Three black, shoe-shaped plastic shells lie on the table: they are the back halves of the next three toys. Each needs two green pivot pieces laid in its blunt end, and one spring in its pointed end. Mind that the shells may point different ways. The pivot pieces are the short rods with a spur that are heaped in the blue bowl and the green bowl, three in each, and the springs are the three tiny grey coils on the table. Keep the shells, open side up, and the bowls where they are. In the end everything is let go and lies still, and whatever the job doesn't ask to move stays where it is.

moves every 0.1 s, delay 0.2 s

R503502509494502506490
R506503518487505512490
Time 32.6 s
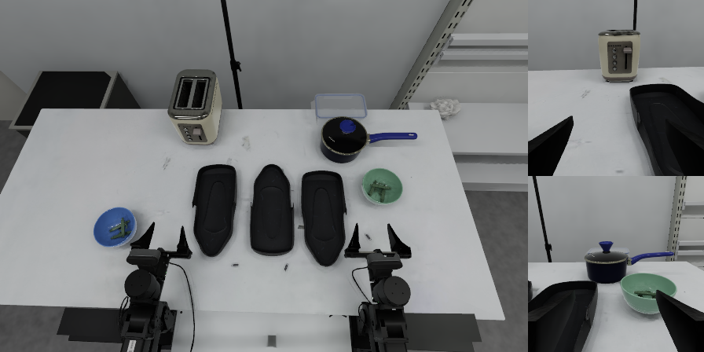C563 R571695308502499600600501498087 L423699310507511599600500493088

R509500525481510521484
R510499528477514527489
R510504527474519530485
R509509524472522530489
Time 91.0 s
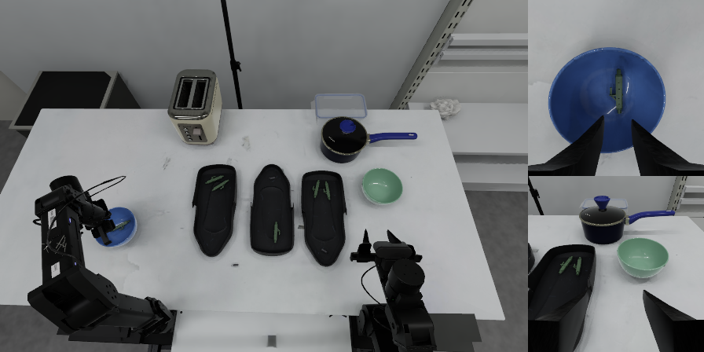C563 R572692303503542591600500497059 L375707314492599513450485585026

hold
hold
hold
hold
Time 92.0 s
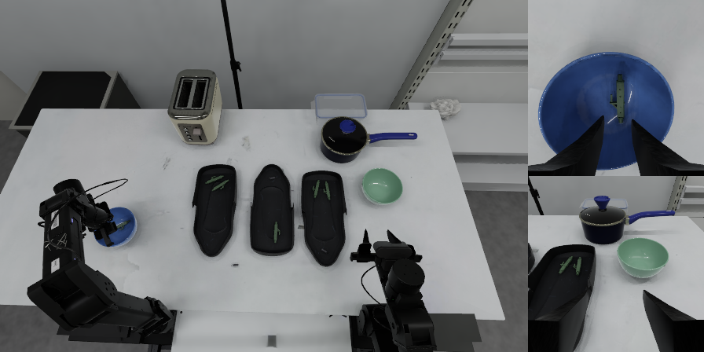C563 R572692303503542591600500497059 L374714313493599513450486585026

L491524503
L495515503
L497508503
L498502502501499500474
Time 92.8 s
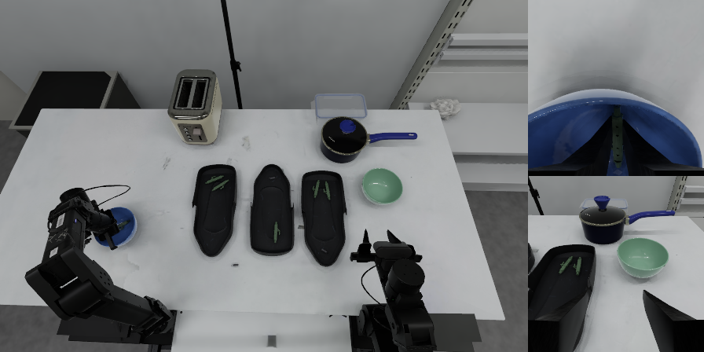C563 R572692303503542591600500497059 L370726314493599514450484585010

L499500499500499500491
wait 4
L500486500
L500473500
L506457500500503500491
L512450498499505500491
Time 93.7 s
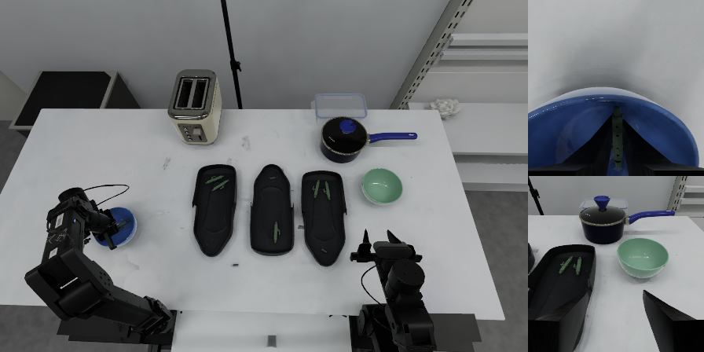C563 R572692303503542591600500497059 L369723314493599514449484584010

L536459497497516501491
L556472496495525501491
L570485496494533502491
L571493495494537504491
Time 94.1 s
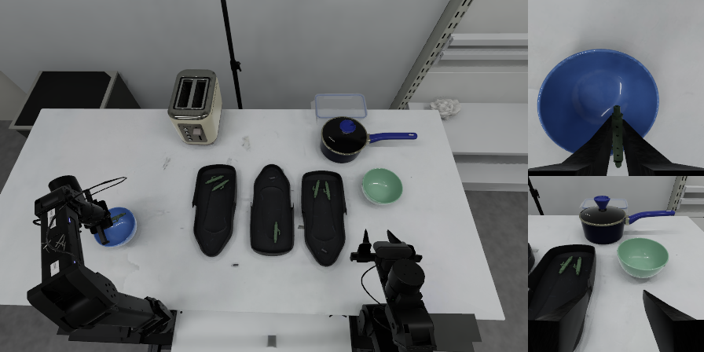C563 R572692303503542591600500497059 L377706315493599515460483590010

L571498495494541505491
L568499496494542506491
L566500496495543507491
L564500496495543507491
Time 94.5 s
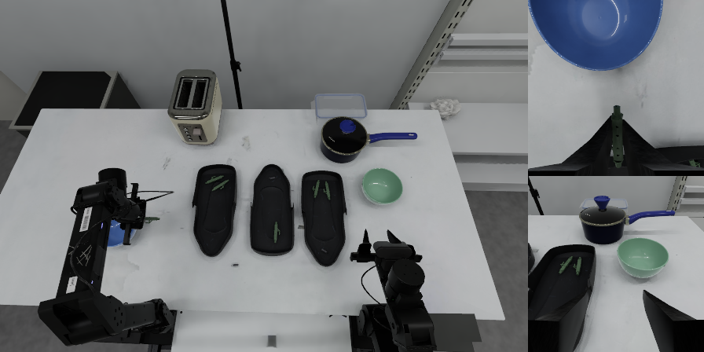C563 R572692303503542591600500497059 L405703315496599512509489599010

L563499497496543508491
L563498498497543508491
L565497499497543508491
L567498499497543508491
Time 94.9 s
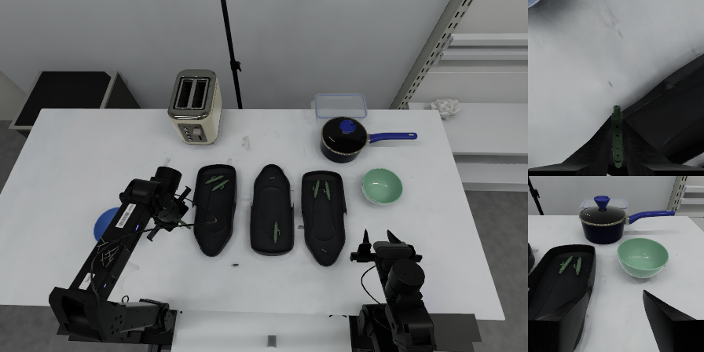C563 R572692303503542591600500497059 L432704315493599509562497579010

L568499499498541508491
L568498499498540508491
L568500499499536508492
L568503498499534507491
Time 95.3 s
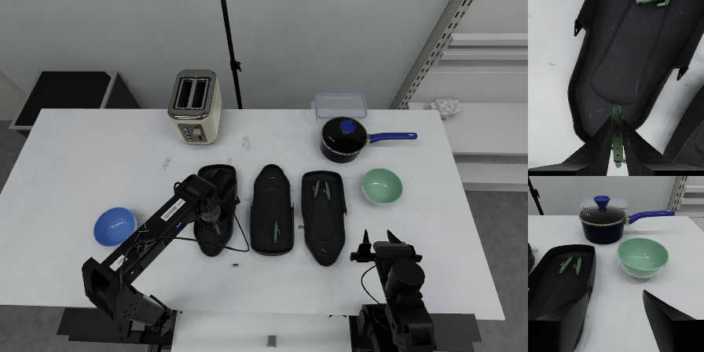C563 R572692303503542591600500497059 L459704315490599510594506534009

L563515498499529507492
L557524499499524506492
L536536500500516505492
L519542501500509502492
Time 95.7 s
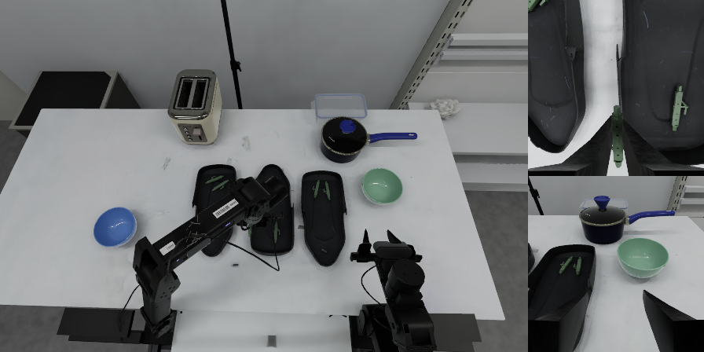C563 R572692303503542591600500497059 L486708315487598513599514493009

L506533503501504501492
L503523503
L502510503
L501504502
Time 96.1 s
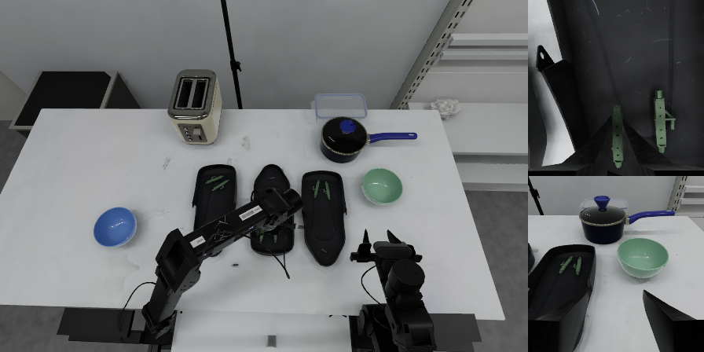C563 R572692303503542591600500497059 L493722314485598513597517482009

hold
hold
hold
hold
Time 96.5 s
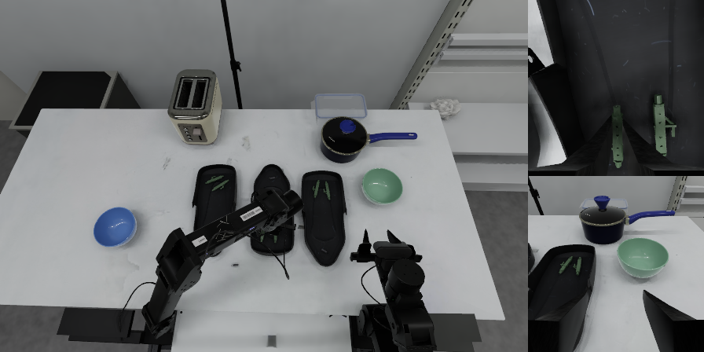C563 R572692303503542591600500497059 L494724315486598514597517482009

hold
hold
L501500500500500500514
L501500500500500500514
L500499500500500500511
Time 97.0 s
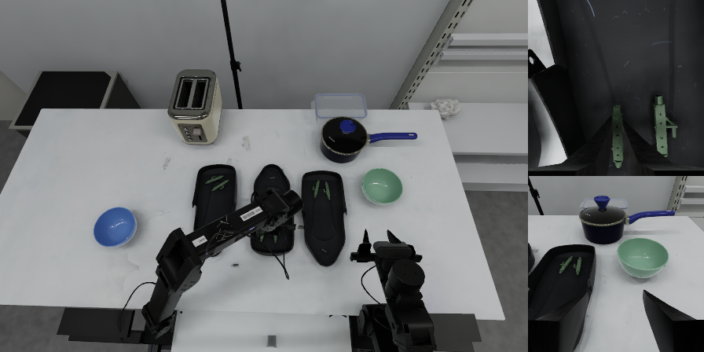C563 R572692303503542591600500497059 L493724315485598514597517482010

L501498500
L500485500
L500471499
L491468489497510501500
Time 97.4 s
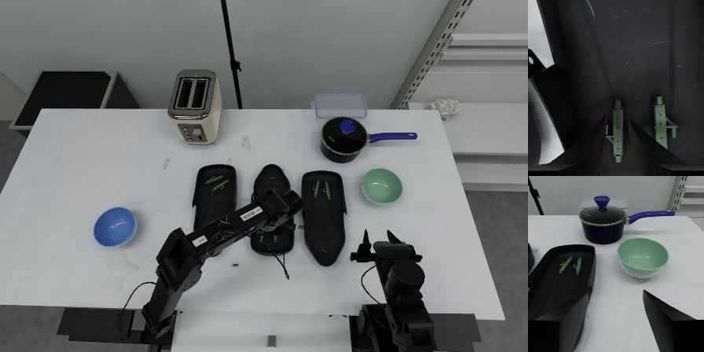C563 R572692303503542591600500497059 L494723315485598514597517482022

L481471479495520501500
L473482469492532501500
L471491465489541501500
L474497466489546500500
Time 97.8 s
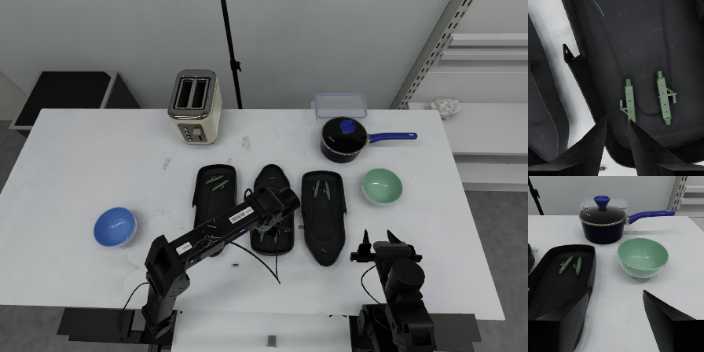C563 R572692303503542591600500497059 L489712311487598513592517466022

L476499469490547498500
L476501469491547497500
L476502468491547496500
L478510470492543495500
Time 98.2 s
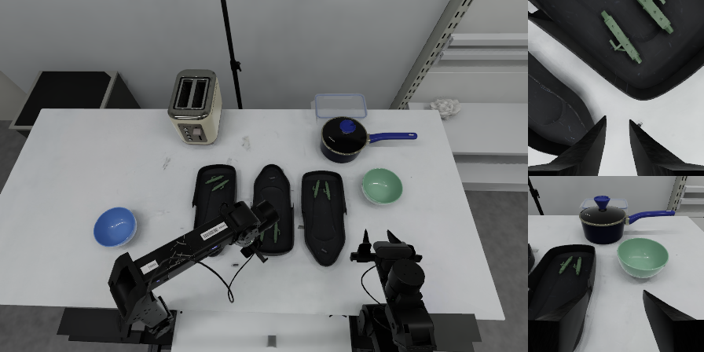C563 R572692303503542591600500497059 L478711298491599506560510421022

L481516472494538495500
L491526483496524496500
L501532493497513496500
L506521498498505496500
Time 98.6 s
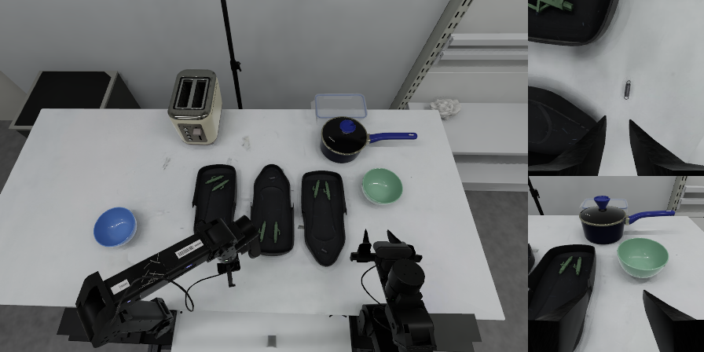C563 R572692303503542591600500497059 L468716287495600501515501401022

L506506499499502496500
L505499498499501496500
L503499497498500497500
L503499497
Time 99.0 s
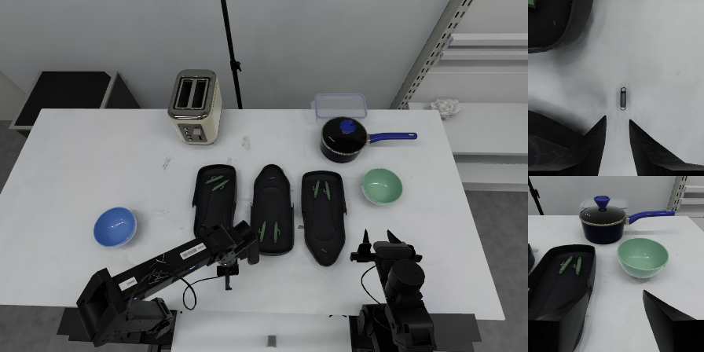C563 R572692303503542591600500497059 L468723287496600500507501400022

L503499497
L502499498
L501499499
hold
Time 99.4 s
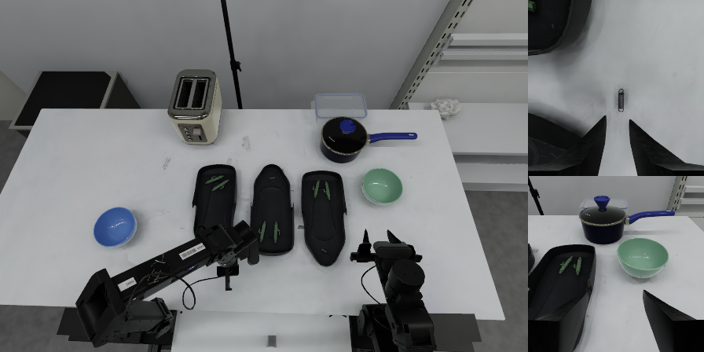C563 R572692303503542591600500497059 L468723286498600499507499400022

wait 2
L503502500
L505504500
L504503500
L505503500501501500500
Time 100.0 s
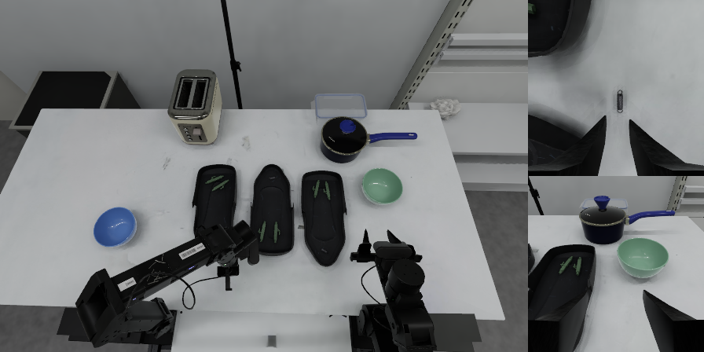C563 R572692303503542591600500497059 L469723286498600498507498400022

L506505499
L504504500
L503504501
L504505500
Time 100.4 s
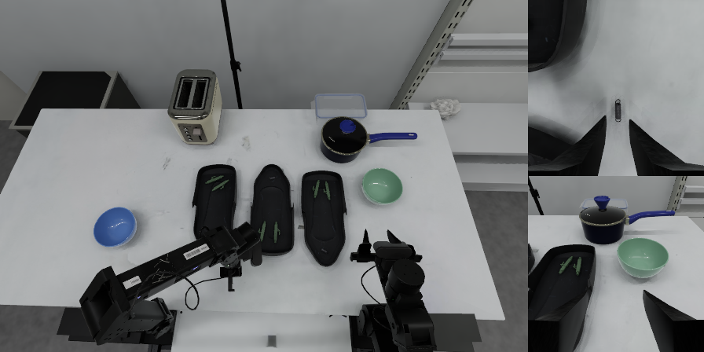C563 R572692303503542591600500497059 L471725285499600499505499400022

L503504500
L501505501
L500507501
L499506501
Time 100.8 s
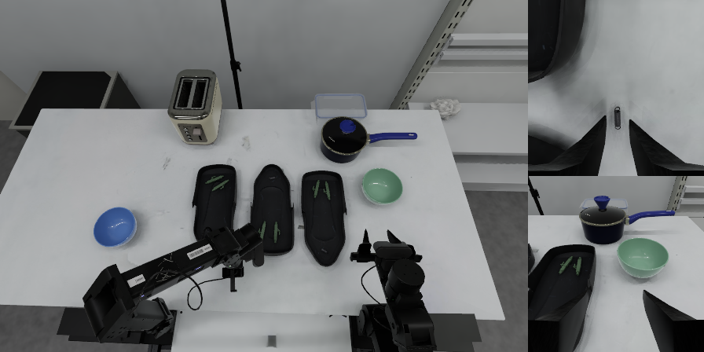C563 R572692303503542591600500497059 L472726285499600499505499400022

L499506501
L499507501
L499506501
L500506501
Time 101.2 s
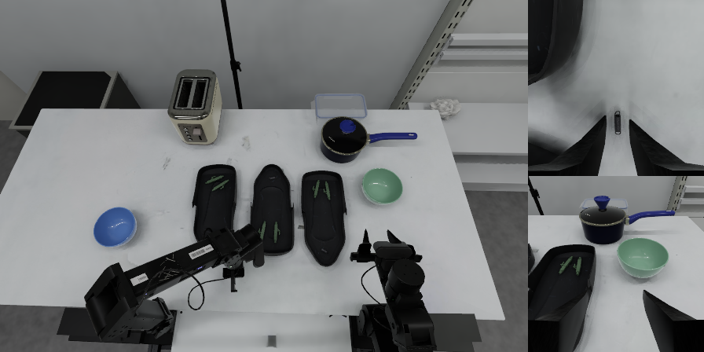C563 R572692303503542591600500497059 L472728285499600499505499400022

L500508501
L500500500500500500500
L500500500
hold
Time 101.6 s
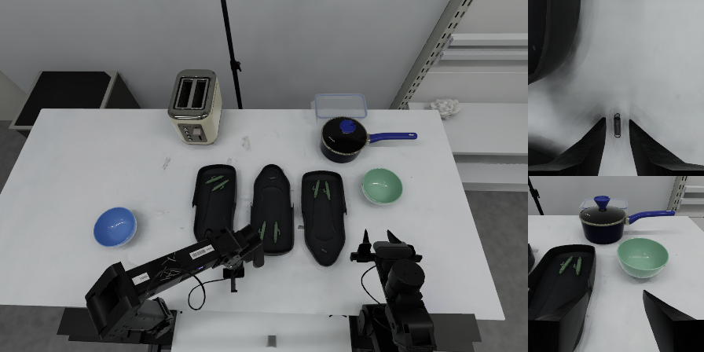C563 R572692303503542591600500497059 L472729285499600499505499400022

hold
L500501500500500500478
L499501500500500501478
L499501499499500501491
hold
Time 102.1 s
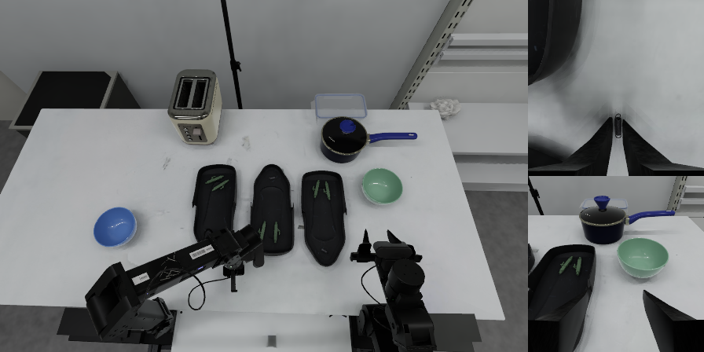C563 R572692303503542591600500497059 L472729285499600499505499400006

L499495499
L499489499
L500476500
L502466501
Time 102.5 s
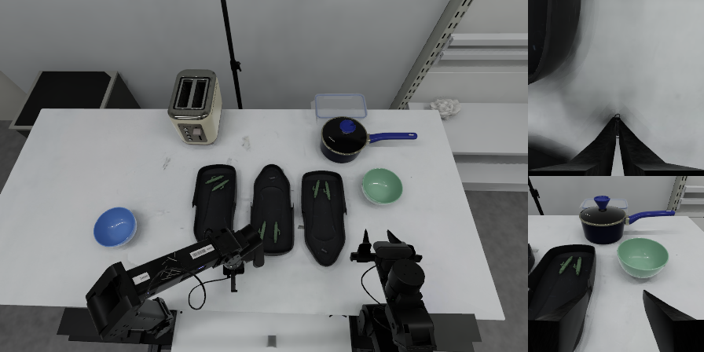C563 R572692303503542591600500497059 L472728285498600498505498400003

L500476500
L499490498
L499498499
L501498500
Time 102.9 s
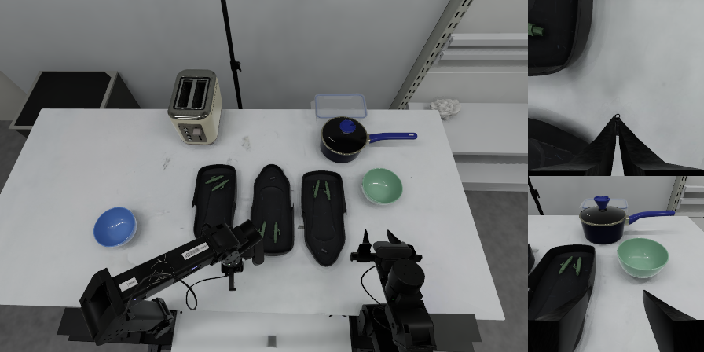C563 R572692303503542591600500497059 L472720285498600498505498400003

L501498501
L501498501
L501498501
hold
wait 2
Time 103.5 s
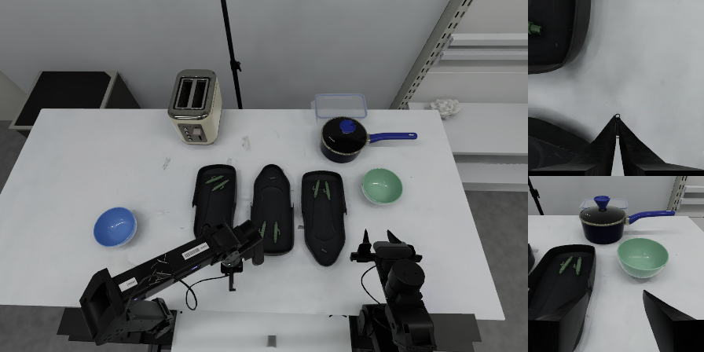C563 R572692303503542591600500497059 L472719285498600498505498400003

hold
L498492502501499499498
L496485503501498500498
L484484513500490500498
L471488523500482501498
L459492532500474501498
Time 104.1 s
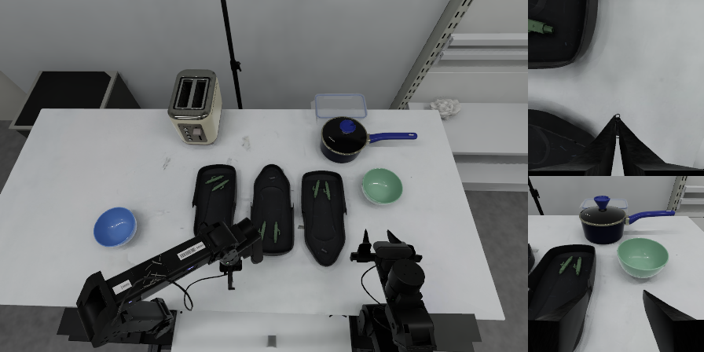C563 R572692303503542591600500497059 L471716286499600499508499400003

L454494536500470501498
L461506531500474501498
L471517523500481500498
L485529512501490500498
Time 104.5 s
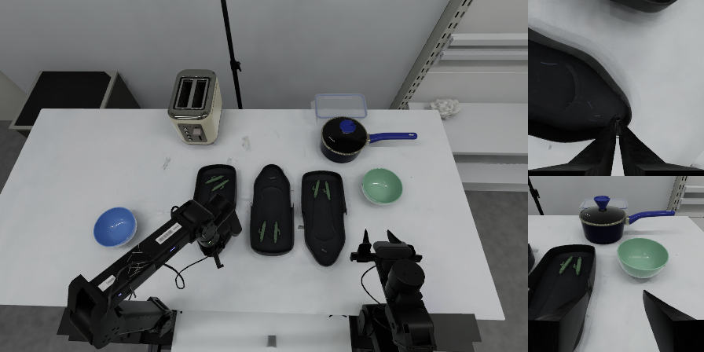C563 R572692303503542591600500497059 L456713299499600498541499409003

L495533506501496500498
L500526503
L500518504
L500510503
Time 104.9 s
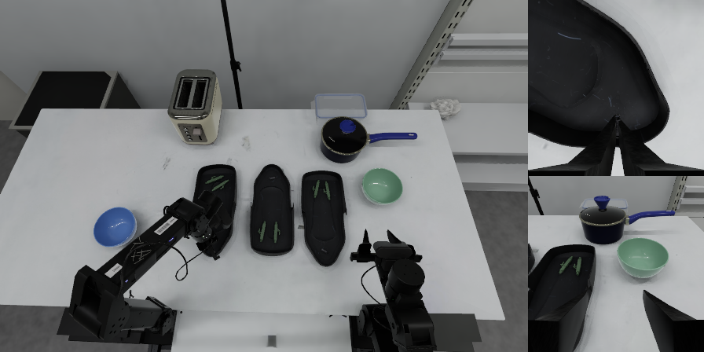C563 R572692303503542591600500497059 L450722302499600498552499415003

L500505501
L499502501
L499502500
L499502500
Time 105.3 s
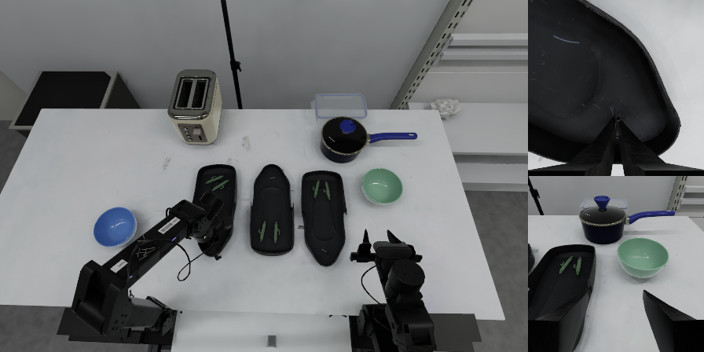C563 R572692303503542591600500497059 L450725303499600499553499415003

L499502500
hold
hold
hold
hold
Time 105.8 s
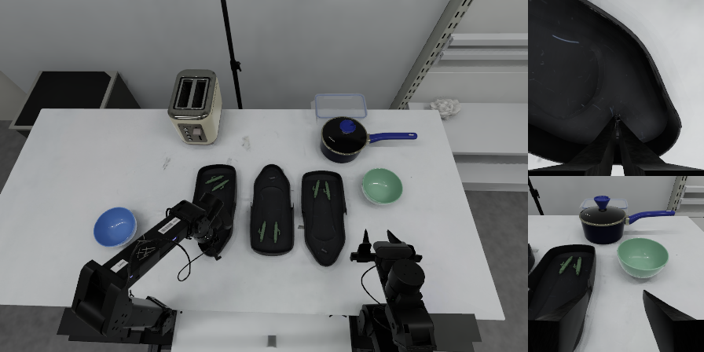C563 R572692303503542591600500497059 L450726303499600499553499415003

L500500500500500500520
L500500500500500500520
L500499500500500500514
hold
L499488500501499499500
